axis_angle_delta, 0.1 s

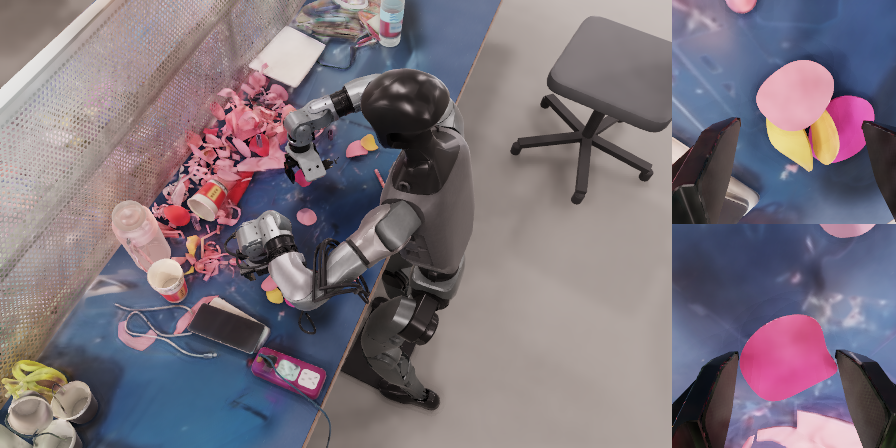R 305 -57 46, -4 5 -100, 60 80 1, 53. L 236 218 58, -4 -13 -99, -73 -67 12, 66. Camera -163 660 1158, 25 -48 -84, -89 -46 -1

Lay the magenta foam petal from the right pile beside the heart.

right position: 0.2 2.7 1.9; rotation: -0.19 -0.07 0.98 10.0; gripper: 4.2
left position: 0.0 0.0 0.0; rotation: 0.79 0.60 -0.13 0.1; gripper: 6.6
